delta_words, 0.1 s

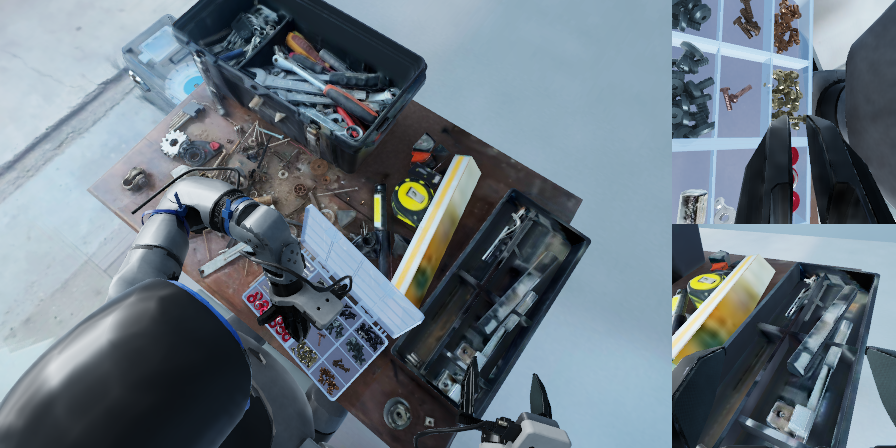R 234 537 -35, 25 27 93, 96 4 -27, 82. L -58 622 17, 15 73 -67, -61 -47 -64, 9. Camera 680, 0 95 32, 100 0 0

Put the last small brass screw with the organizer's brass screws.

R right 0 tipaway 0 open 1 L right 3 down 10 near 10 tipaway 1 cw 2 tipleft 2 close 9
